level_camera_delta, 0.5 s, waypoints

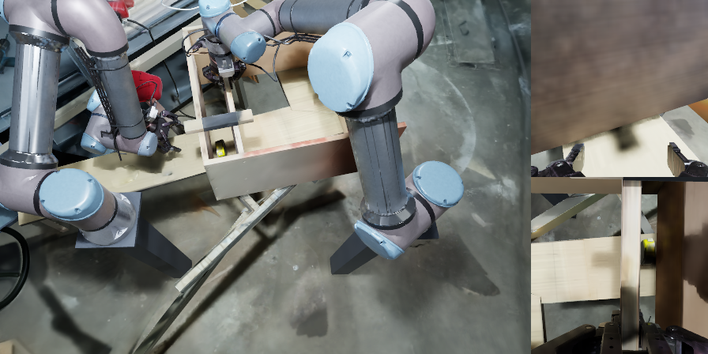R -124 906 713, 0 100 0, -98 0 -21, 19. L -296 1095 617, 76 65 -10, -13 1 -99, 87. Camera 1149, 0 92 40, 100 0 0

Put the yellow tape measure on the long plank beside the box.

R510483504501501503482 L500500500
